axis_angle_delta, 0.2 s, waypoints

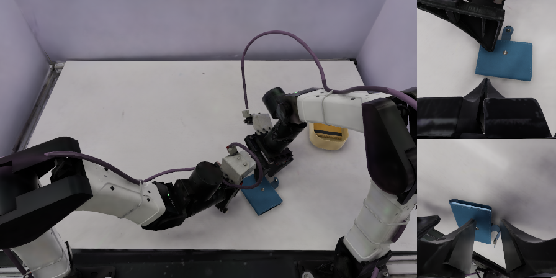R 259 -160 24, -2 34 -94, 43 -85 -31, 38. L 208 -80 45, 53 -72 -45, -81 -59 0, 0. Camera -123 2 705, 59 -2 -80, -3 -100 0

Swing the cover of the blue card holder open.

right rotation: -0.65 -0.73 -0.22 0.1; gripper: 3.7
left position: -0.3 0.4 -1.1; rotation: 0.71 0.71 0.00 0.8
